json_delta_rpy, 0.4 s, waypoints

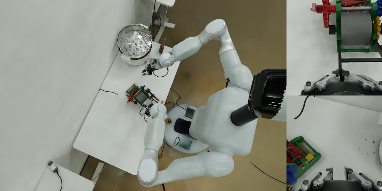R 576 -230 120, 53 25 -81, 35 -93 -6, 24. L 424 47 139, 26 -9 -96, -41 -91 -2, 6. Camera 390 213 1336, 9 -21 -97, -93 -37 0

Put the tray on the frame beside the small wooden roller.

{"right": {"position": {"x": -36.5, "y": -85.9, "z": -1.5}, "rotation": {"roll": 15.2, "pitch": -4.1, "yaw": -20.7}}, "left": {"position": {"x": -0.1, "y": -0.2, "z": -0.2}, "grip": 0.00}}
